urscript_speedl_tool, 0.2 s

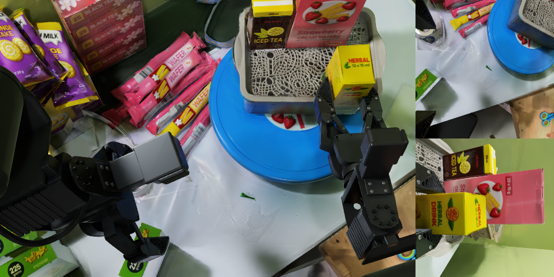R 220 759 330, -4 27 96, 100 0 4, 48. L -75 723 133, 35 93 13, 34 0 -94, 108. Camera 997, 0 95 30, 100 0 0

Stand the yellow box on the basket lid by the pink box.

speedl(in_tool([0.017, 0.062, 0.091, -0.05, 0.00, 0.01]), a=5) # right
rq_move(248) # right
speedl(in_tool([-0.016, 0.001, -0.010, 0.00, 0.00, 0.00]), a=5) # left
rq_move(0) # left
